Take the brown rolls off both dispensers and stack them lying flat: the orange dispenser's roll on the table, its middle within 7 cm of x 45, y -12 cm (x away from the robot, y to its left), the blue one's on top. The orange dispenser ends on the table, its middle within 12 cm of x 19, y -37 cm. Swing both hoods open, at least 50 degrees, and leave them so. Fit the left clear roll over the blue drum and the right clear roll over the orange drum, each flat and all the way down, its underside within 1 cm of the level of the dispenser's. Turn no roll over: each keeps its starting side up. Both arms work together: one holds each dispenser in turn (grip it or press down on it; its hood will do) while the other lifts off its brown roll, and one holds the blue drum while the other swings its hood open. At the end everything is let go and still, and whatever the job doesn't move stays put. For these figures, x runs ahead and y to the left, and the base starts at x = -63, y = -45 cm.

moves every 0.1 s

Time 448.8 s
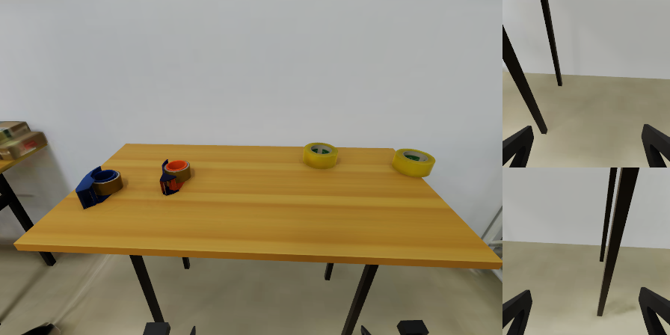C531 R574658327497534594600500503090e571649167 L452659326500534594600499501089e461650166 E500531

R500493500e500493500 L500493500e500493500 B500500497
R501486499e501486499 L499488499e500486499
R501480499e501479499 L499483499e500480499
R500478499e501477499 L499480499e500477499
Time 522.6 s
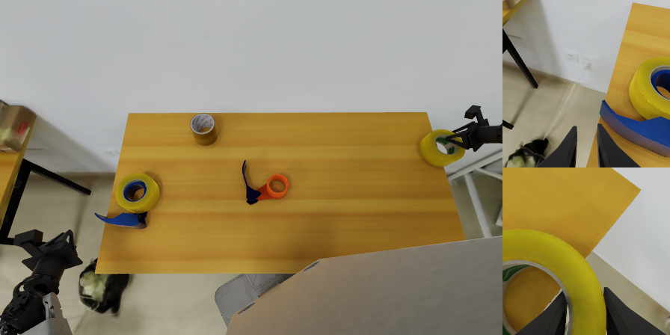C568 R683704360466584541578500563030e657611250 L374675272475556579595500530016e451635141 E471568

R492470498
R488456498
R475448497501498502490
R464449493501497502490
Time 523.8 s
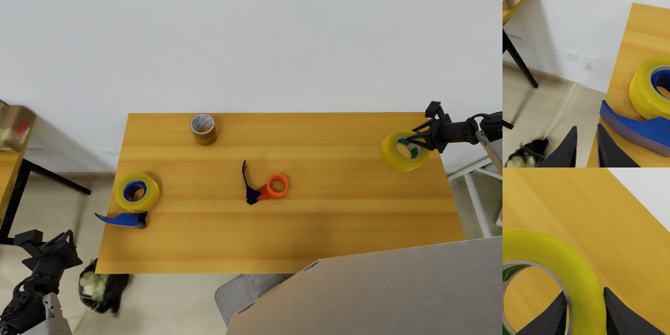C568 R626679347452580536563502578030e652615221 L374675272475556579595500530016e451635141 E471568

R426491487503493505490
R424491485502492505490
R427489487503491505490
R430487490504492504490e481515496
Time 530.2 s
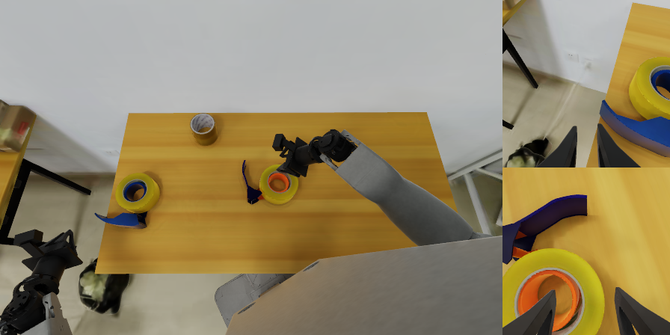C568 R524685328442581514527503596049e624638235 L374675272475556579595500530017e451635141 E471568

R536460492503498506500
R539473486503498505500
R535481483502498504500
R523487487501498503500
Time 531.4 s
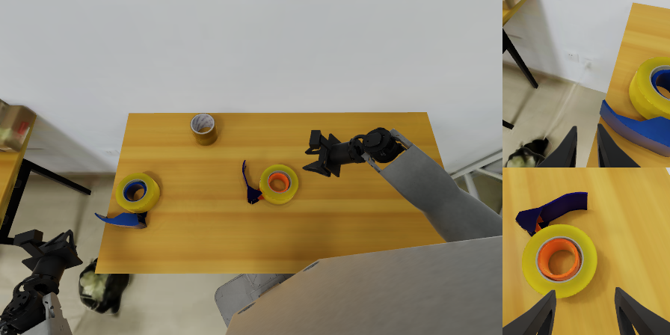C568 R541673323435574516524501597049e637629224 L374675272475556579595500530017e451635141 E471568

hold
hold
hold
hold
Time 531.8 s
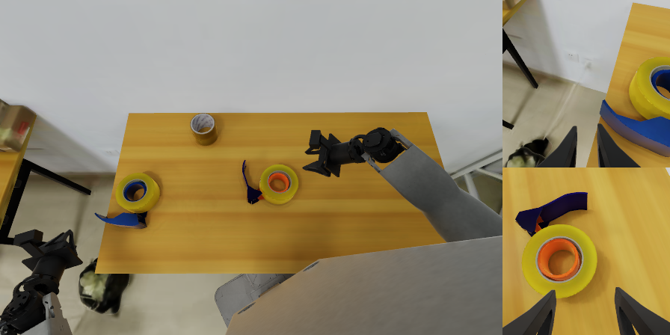C568 R541673323435574516524501597049e637629224 L374675272475556579595500530017e451635141 E471568

hold
hold
hold
hold
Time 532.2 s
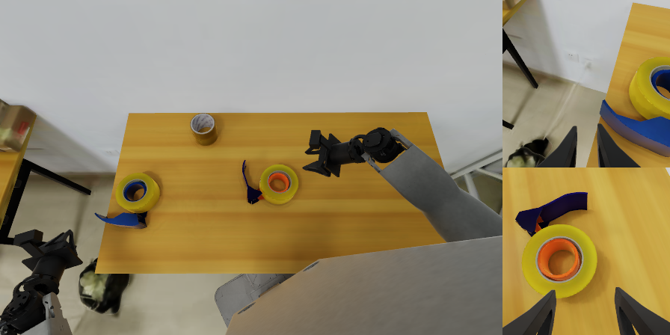C568 R541673323435574516524501597049e637629224 L374675272475556579595500530017e451635141 E471568

done
